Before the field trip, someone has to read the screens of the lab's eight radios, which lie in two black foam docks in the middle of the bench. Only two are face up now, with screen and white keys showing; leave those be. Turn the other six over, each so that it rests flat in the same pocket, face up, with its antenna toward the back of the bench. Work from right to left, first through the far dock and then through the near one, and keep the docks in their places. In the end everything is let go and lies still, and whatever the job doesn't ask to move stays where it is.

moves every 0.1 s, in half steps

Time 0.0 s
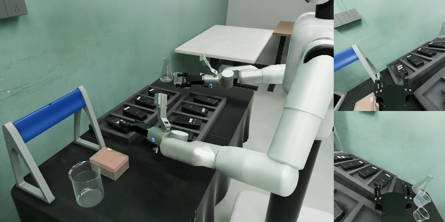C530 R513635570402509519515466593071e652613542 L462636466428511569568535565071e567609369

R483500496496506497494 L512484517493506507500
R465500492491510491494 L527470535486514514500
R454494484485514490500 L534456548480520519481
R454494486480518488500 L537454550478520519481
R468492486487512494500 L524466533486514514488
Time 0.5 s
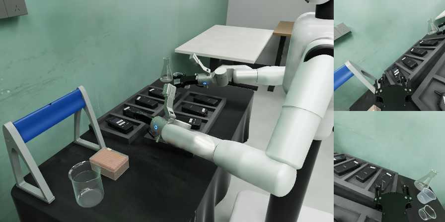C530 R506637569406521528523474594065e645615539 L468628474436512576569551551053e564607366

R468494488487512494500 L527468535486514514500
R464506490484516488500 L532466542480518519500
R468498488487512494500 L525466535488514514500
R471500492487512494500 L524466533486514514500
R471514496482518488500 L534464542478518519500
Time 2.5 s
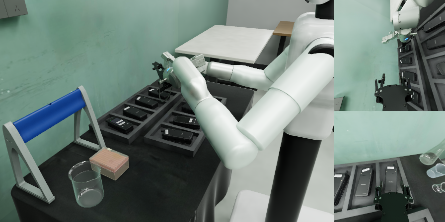C530 R494647566441566546560498580065e610613521 L491601505466534588542589482053e542593374

L507492509497506504500
R498502500496504499500e494492513 L505492509497506504500
R500506500496506497500e492490513 L507494509493506507500
R501504504497506494500 L507490511491506507500
R498504500496506497500 L509490511491508507500
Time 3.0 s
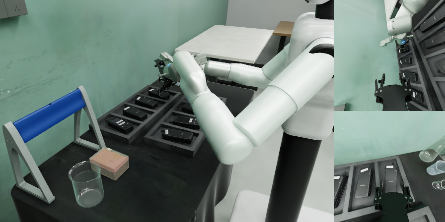C530 R494648566445570546564499577065e608611522 L493599507469537587536590475053e540591375

R496502499496504499500 L507492509495506505500
L502498504
Re502496512
Re502498512
R501498504
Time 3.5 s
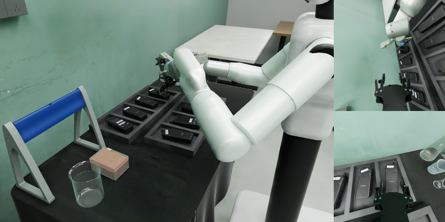C530 R493648566446571546564500577065e607610523 L494598508470538588535590473053e539590376

hold
hold
hold
hold
hold
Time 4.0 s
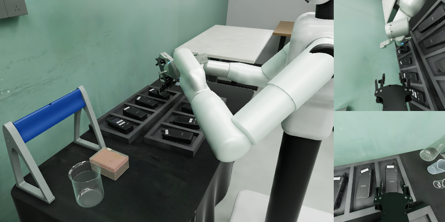C530 R493648566446570546564500576065e606610523 L494599508470538587535590473053e539590376

hold
hold
R496510502
R493518505
R493522507
R491522509
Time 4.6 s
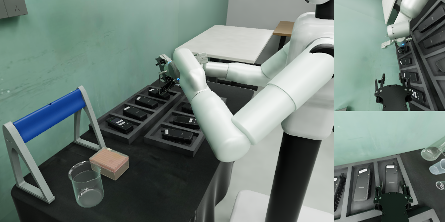C530 R492652567446570546565500576065e606609524 L494599508470538587535590473053e539590376

R491522509e494488517
R493522507e494486519
R495514509
R495512505
R496506501500500500476
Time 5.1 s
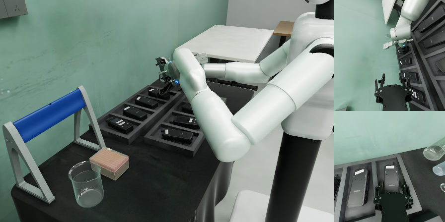C530 R491656569446570546565500576061e604606526 L494599508470538587535590473053e539590376

R498502498500500500476
R498498496500498500484
R498498496500498500488
R498470496500500500488 L501504508501502504500
R500444498500500500488 L502508516499506506500
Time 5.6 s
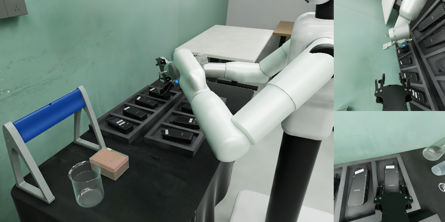C530 R491654569447571546565499576054e604606526 L494599509470538588533590472053e539590377

R498424488499498506490e510500515 L502510518497510506500
R501422480497496508490e516506516 L500506514497512508500
R507426477499494506490 L498506512495512511500
R504454483499496504490 L497502506497508508500
R509460473495496509490 L499502508497510508500
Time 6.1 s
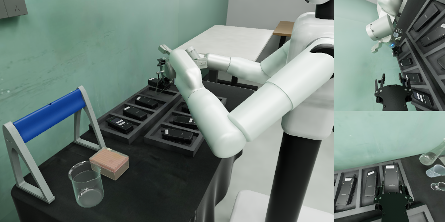C530 R492638564442570543562503578054e607608528 L494601512476539589523591466053e537589379

R517458458493492511490 L500506512497514510500
R514454454494490513490e531518506 L498506514497512510500
R516460454492490515490e538518513 L500506514496516515500
R520462449490486517490 L502506518494520517500
R521466443488484520490 L498508518492520517500
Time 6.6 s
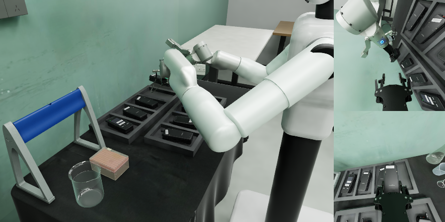C530 R495627551430564531552517583054e616613529 L495604516485541590505591460053e534587383

R521470447488484520490 L499508520494522519500
R518476455488486520490 L499508520494522519500
R517480461488486520490 L499510520494520517500
R514484468488484520490 L501508520494522517500
R513486474488484520490 L501508520492522517500
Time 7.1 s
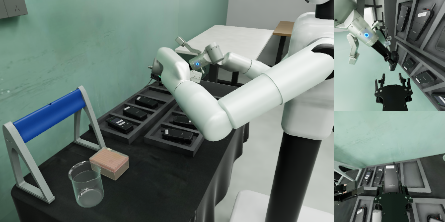C530 R498622540417554515537533587054e626617530 L496607520496544590484588456053e531584389

R512490482490486519490 L499506520492520519500
R510490485490486519490 L499506520494522519500
R511494489490486517490 L500506516494522517500
R509494491488486518490 L498506514494520517500
R506496497493492511490 L499500510497512510500
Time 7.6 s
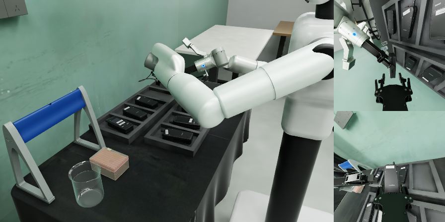C530 R500619535408539497517547587054e637617535 L496610525506550586460580456053e528580397

R506498499495494509490 L499500510499508506500
R505492491494490513490 L501502510497508506500
R507496493493492511490 L502504514499506504500
R507498493497496506490 L500504514
R503496496 L501504508
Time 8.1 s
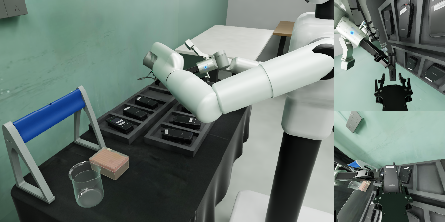C530 R501618533406531490509552585054e640617536 L496611527508552585455578456053e527578401

R502496498
hold
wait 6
L501504510
L501510520
L501516522
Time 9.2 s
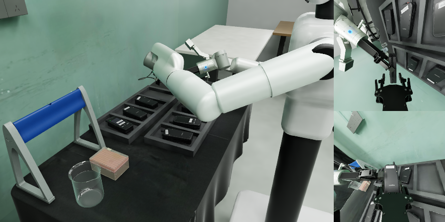C530 R502618533405531490508552585054e640617536 L497612530508551585456579457053e527579403

L500514518
L500512514
L498510512
L498510512
L498510512
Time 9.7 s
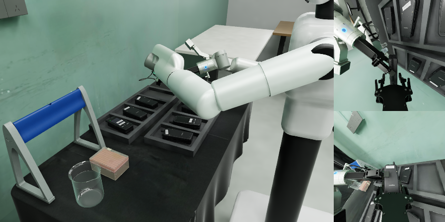C530 R502618533405531490508552585054e640617536 L497614534508551585456579457053e528579407

L500510512498500500461
L497510510498500500461
L497506506500500502474
L501500504500500500488
R499502496498500498518 L500500502500500500488
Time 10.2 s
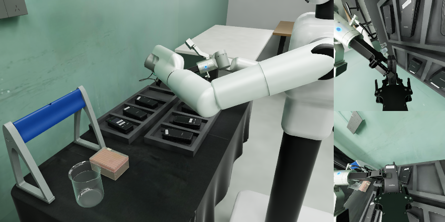C530 R502618533405531491508552585055e641617536 L497616535508552585455578457027e528579409

R499502496498500498518 L500500502500500500488
R517486506500500500514
R535470518
R542466525 L500500500498492488490
R537472521 L500500500497486478490
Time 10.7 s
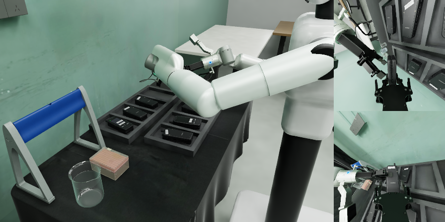C530 R507612535405530490508552585070e645617537 L497616535508552585461580454027e528580409

R531478518 L500498500499486478490
R520486514 L500496502500492486490
R516488512 L502498502499486478490
R515490510 L500498502498482470490
R516490512 L502498500498484470490
